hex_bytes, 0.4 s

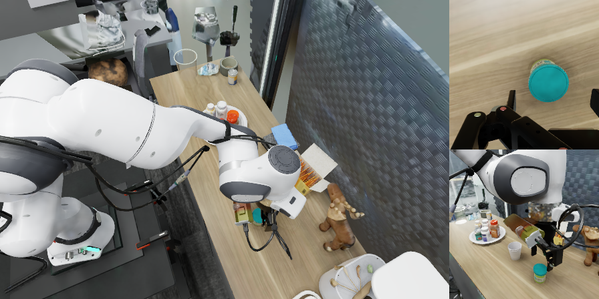R 120 789 243, -1 100 -2, -12 1 99, 83. Camera 873, 0 85 52, 100 0 0

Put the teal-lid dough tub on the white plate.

7FF7F780F80C8047F90F1
